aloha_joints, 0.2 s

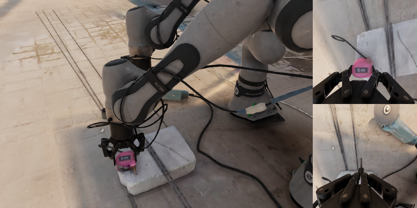R joints -11 2 6 -139 14 137 59, 471 -245 162, -4 17 -98, -97 -25 0, 7. L joints -20 30 -3 -108 14 135 56, 585 22 94, 2 16 -99, -100 -1 -2, 67. Camera 586 575 742, -16 -79 -60, -98 20 0
[-0.357, 0.527, -0.044, -1.885, 0.253, 2.350, 0.971, 0.75, -0.199, 0.035, 0.104, -2.427, 0.249, 2.386, 1.026, 0.07]

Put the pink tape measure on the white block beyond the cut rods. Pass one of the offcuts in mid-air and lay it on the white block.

[-0.351, 0.518, -0.051, -1.881, 0.247, 2.322, 0.996, 0.30, -0.200, 0.043, 0.102, -2.421, 0.242, 2.385, 1.027, 0.00]
